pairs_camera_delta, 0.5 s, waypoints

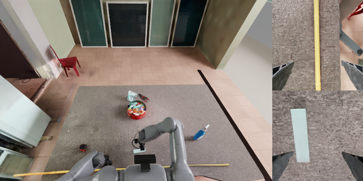R 50 541 1222, -7 64 77, -9 -77 63, 82. L -245 662 1059, 20 68 71, 2 72 -69, 82. Camera 1326, 1 -69 -72

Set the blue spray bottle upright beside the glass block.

R: position x=+84 y=-88 z=+44 rotation rx=+12.5 ry=+2.3 rz=+15.7 grip=+1 | L: position x=+0 y=+0 z=+0 grip=+1
